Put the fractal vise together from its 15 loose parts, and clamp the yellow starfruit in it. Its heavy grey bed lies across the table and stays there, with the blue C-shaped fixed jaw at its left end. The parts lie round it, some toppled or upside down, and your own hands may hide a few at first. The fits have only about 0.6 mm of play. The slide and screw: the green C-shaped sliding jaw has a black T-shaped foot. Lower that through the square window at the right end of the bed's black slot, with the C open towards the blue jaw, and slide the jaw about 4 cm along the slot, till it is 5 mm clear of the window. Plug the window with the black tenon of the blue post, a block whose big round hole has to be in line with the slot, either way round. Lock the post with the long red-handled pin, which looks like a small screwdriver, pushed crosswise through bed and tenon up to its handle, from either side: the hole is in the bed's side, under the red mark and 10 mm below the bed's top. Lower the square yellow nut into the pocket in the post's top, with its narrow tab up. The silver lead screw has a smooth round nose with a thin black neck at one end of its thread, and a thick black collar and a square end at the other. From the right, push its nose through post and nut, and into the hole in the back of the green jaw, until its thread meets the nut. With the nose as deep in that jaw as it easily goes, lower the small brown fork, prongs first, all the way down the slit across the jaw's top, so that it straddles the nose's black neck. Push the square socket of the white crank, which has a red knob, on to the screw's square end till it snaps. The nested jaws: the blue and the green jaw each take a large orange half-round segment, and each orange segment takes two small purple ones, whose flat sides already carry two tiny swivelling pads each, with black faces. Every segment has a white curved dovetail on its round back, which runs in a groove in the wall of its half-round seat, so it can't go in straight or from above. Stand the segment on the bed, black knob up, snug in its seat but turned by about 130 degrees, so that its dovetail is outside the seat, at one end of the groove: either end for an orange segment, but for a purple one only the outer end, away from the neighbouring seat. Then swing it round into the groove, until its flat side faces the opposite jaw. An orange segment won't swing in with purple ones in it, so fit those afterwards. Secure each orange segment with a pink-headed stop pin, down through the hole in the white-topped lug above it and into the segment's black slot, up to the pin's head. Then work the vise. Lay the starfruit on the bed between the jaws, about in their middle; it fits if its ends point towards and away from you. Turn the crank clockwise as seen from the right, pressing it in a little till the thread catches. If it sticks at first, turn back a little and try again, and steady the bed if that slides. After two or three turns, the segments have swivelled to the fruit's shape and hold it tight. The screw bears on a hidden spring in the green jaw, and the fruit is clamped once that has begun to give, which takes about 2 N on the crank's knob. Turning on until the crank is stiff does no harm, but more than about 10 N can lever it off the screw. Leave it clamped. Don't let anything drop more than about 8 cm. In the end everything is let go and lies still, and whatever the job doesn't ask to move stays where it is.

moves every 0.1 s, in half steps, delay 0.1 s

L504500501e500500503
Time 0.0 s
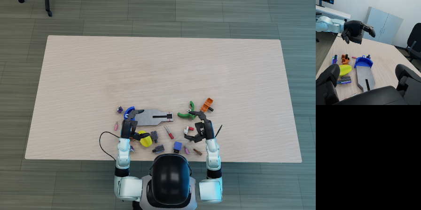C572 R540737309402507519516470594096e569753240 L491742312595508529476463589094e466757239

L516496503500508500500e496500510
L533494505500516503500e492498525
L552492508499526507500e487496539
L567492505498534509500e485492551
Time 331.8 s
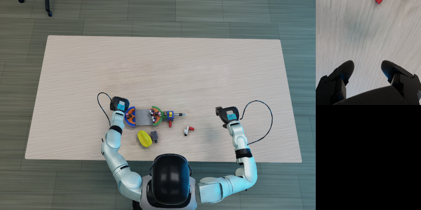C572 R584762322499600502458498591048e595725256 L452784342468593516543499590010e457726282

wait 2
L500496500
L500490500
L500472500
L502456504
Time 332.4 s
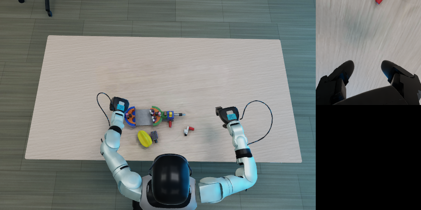C572 R584762322499600502458498591048e595725256 L452783341469594515543500590009e456725282

L503432505
L509422502
L525406495502508501494
L536400489502512501494
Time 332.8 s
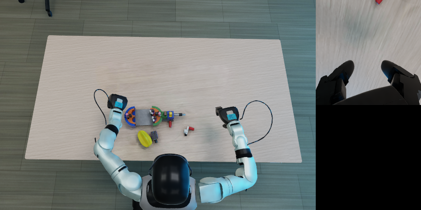C572 R584762322499600502458498591048e595725256 L452769341469594515542499591009e451715280

L551404478500516503494
L567412471500520503494
L592444461500528500494
L602468456502530501494
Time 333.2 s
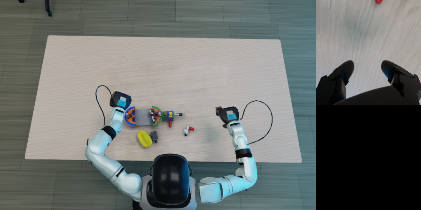C572 R584762322499600502458498591048e595725256 L460755337470594517549500587009e447706277

L599510456502530501494
L592532461504528501494
L570556474506522500494
L548564484507514501494
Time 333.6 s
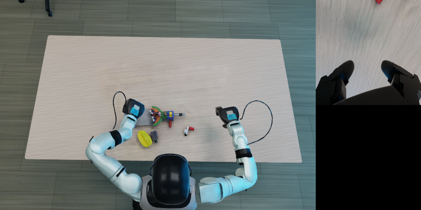C572 R584762322499600502458498591048e595725256 L477761328474595519564502577009e449707278

L524562497508508499494
L510554506510504501494
L498544511510502501494
L498536511508502499494
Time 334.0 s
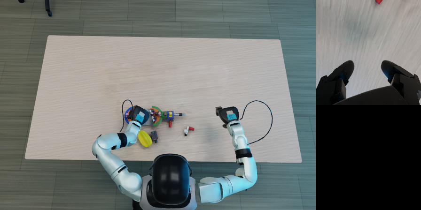C572 R584762322499600502458498591048e595725256 L479774325474594520566502575009e452715281

L498520511508502499494
L504508511507502498494
L509496511507502498494
L511494509504504498494
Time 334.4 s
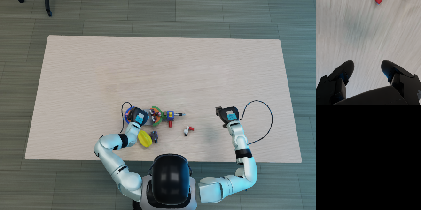C572 R584762322499600502458498591048e595725256 L478778326473594521566502575009e453718281

L509492508
L508492507
L508492507506502500494
L506490508506502500494
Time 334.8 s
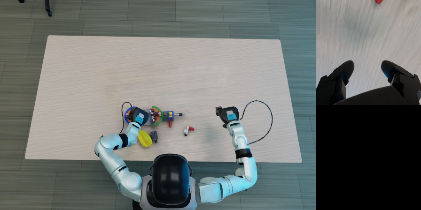C572 R584762322499600502458498591048e595725256 L478778326474594521566502575009e453719282

L506490508
L509494505
L505496504
L503498503
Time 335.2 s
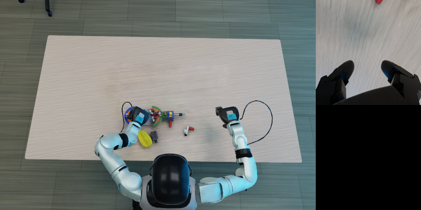C572 R584762322499600502458498591048e595725256 L479777327474594523567500574009e453719282

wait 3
L496502499
L493502496
L487504494500502500494
L481508491
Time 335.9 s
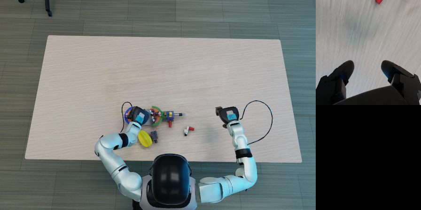C572 R584762322499600502458498591048e595725256 L479777327474594524567499574009e453718281

L484510491
L484512491497504500494
L482512490496504502494
L479512490496506502494
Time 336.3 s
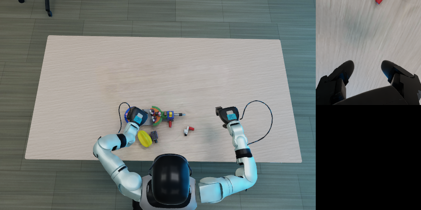C572 R584762322499600502458498591048e595725256 L477777327476594525569498573009e451718280

L481510491496506502494
L481510491499506502494
L482510493497506503494
L483508496
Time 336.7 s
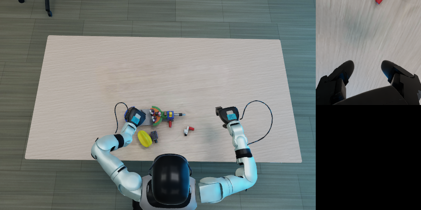C572 R584762322499600502458498591048e595725256 L475777326477594526572498569009e450717279

L481508497
L483506496
L483506496
L484506497
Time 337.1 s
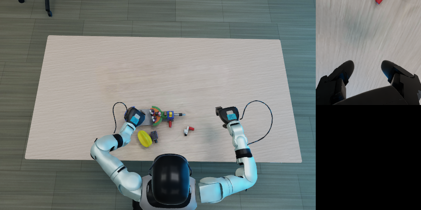C572 R584762322499600502458498591048e595725256 L474778326478594527574498568009e449717279

L485506495
L485506495
L485506495
L488506495
L490506496
L490506496
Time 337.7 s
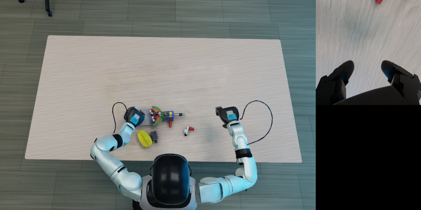C572 R584762322499600502458498591048e595725256 L474778326477594527574499568009e449717279

L490504496
L497502497499498502494
L503500500500500500494
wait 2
L503500500500500500522
L503500500500500500522
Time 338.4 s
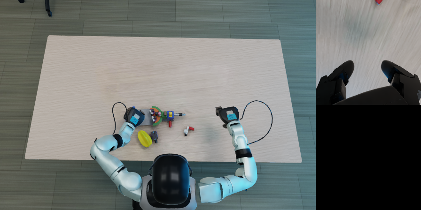C572 R584762322499600502458498591048e595725256 L473778326477594527573499568010e449717279

L504500498500502500516
L513498500501506496511
L514492499501506496509
L511486499500504497507
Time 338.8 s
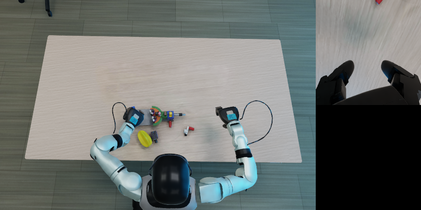C572 R584762322499600502458498591048e595725256 L472778326475594526573500569020e449717278

L507472501501502498506
L508462499501502498506
L508468497501502498505
L508476497500502500505
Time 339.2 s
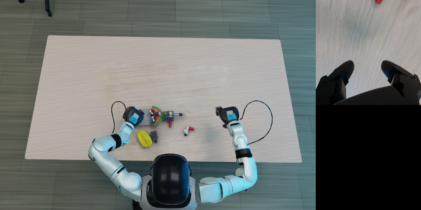C572 R584762322499600502458498591048e595725256 L473773326477594526573499569021e448714278

L507488498500502500505
L504492501502502501505
L504496501502500501505
L504496501503500500505
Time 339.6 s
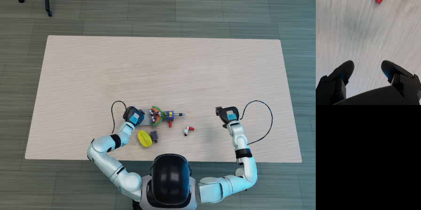C572 R584762322499600502458498591048e595725256 L473772325476594526573500569021e447713277

L506496502501502498505
L506496502501502498505
L506498502501502498505
L503496503503500500505
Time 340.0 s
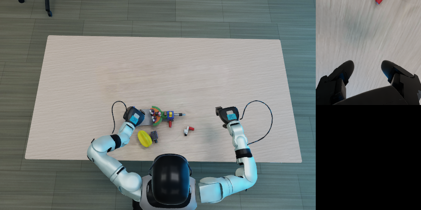C572 R584762322499600502458498591048e595725256 L474772325476594525573500568021e447713277

L502496504503500500505
L502498501500500500505
L502498501500502500505
L502498501500502500505
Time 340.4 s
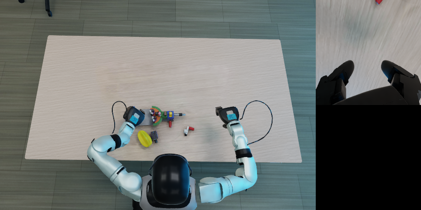C572 R584762322499600502458498591048e595725256 L474772326476593526573499568021e448713277

L500500500500500500505
L498500499500500500505
L497500500500498500505
L498500499500500500505
L498500499500500500505
L501496498497490503477
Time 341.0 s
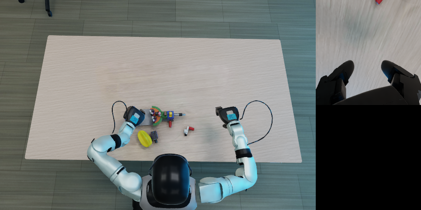C572 R584762322499600502458498591048e595725256 L474771326476593527573499568021e448713278

L504490498496482505477
L513484500492456512485
L516484500490432518500
L518498500488410524500
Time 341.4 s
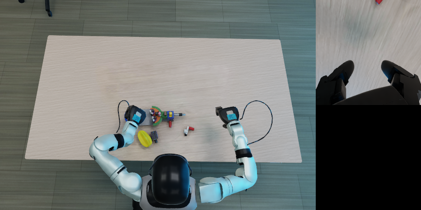C572 R584762322499600502458498591048e595725256 L477769326466592517559506581000e454714282

L506508502488398526500
L506532502490408523500
L488542505494416522500
L483552504497440516500
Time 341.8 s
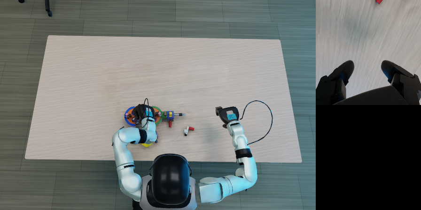C572 R584762322499600502458498591048e595725256 L482775325452587489511519598000e473722290

L483552504498460511500
L486548504499480507500
L490544505500492503500
L486528507
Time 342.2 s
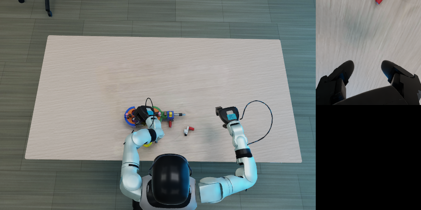C572 R584762322499600502458498591048e595725256 L481785325452585479493521598000e482730288

L492518506
L495506506
L496502505
L497500503
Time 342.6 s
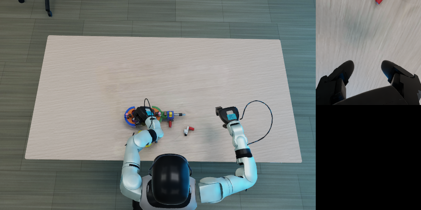C572 R584762322499600502458498591048e595725256 L481787325452585479493521598000e483733286

L496500502
hold
L496500502
L496500502
